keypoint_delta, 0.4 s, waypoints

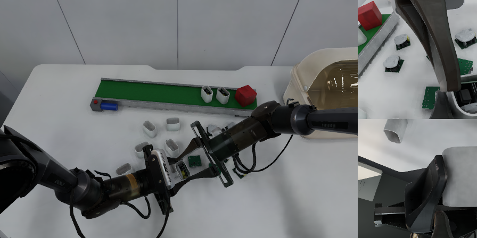R 18 524 228, -82 50 -28, 47 30 -83, 46. L 5 563 234, 78 43 45, 33 32 -89, 47. Camera 677, 0 82 58, 100 0 0

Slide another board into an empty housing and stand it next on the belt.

R525472507503507501510507494 L513500546488483534516518455
